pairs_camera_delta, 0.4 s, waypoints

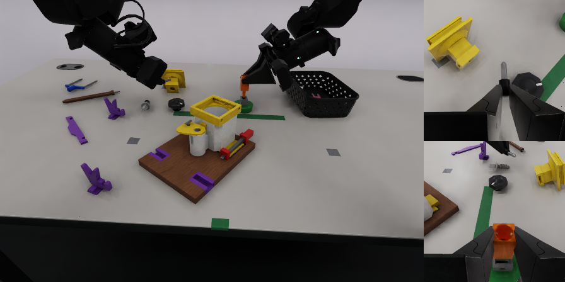R 86 -155 570, -88 39 27, -2 -59 81, 20. L -137 -152 577, 52 30 80, 67 44 -60, 11. Camera 301, 2 -80 -60

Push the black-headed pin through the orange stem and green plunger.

R: position x=+0 y=+0 z=+0 rotation rx=-0.2 ry=+0.0 rz=+0.0 grip=-13 | L: position x=+110 y=+12 z=+6 rotation rx=+0.0 ry=+22.6 rz=+17.3 grip=-11
